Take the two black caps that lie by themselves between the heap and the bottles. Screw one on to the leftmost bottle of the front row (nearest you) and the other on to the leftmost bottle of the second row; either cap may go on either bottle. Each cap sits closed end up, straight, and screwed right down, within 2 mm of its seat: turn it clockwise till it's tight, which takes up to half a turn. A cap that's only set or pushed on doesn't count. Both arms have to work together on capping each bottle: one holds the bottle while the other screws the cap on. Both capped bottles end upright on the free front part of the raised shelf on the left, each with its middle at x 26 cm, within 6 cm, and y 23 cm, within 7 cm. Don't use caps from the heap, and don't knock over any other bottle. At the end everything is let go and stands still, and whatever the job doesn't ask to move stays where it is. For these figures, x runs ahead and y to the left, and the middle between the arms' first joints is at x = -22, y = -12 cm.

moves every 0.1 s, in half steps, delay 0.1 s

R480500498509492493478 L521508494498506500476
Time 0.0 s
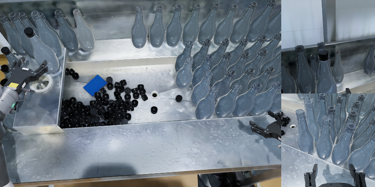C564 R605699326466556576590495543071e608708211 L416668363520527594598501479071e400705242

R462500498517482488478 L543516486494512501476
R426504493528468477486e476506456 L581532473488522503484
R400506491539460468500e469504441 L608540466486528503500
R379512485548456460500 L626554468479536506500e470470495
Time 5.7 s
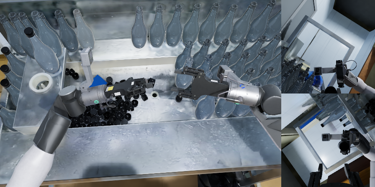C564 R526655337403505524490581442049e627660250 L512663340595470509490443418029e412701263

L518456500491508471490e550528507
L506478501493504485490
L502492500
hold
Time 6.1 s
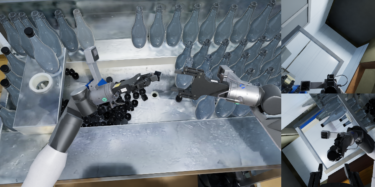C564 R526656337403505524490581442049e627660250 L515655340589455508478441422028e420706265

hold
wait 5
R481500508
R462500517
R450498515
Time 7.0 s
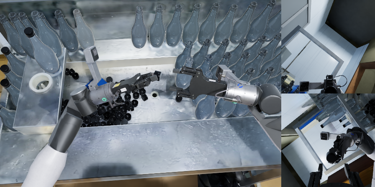C564 R523656338403506525490581442049e627661252 L515655340589455508477441423028e420706265

R450498515
R461498510
R471500505
R486500503
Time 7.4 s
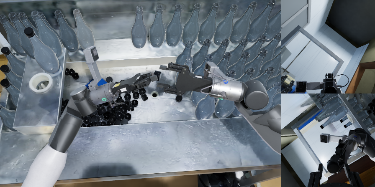C564 R515656341403505524490581442049e624662258 L515655340589455508477441423028e420706265

R496498502
R500498500
hold
R500500500500500500460
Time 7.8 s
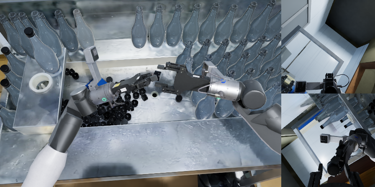C564 R514656341403505524490581442049e623662259 L515655340589455508477441423028e420706265

R500500500500500500460
R500500500500502500466
R500500500500502500473
R500500500500500500473
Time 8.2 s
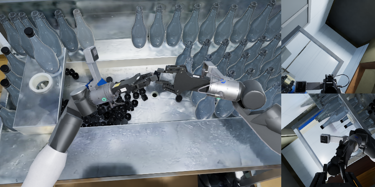C564 R514656341403505525490581442028e623662259 L515655340589455508477441423028e420706265

R500500500500500500473
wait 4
L500500500500500500529
L500500500500500500529
L500500500500500500524
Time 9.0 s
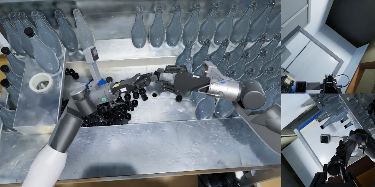C564 R513656341403505525490581442028e623662259 L515655340589455508477441423041e420706265

L500500500500500500506
hold
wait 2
L480510498
L460520496
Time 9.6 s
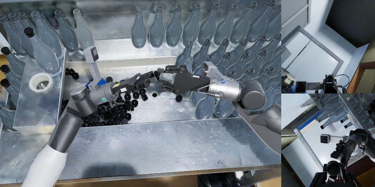C564 R514656341403505525490581442028e623662259 L514655340589455508477441423055e419706264

R503498510499502490490 L466534497503494506500
R506496521498504482490 L482542496507490513500
R513488537495506467490 L525550488515484528500
R515486550494508455490 L564560486522478542500
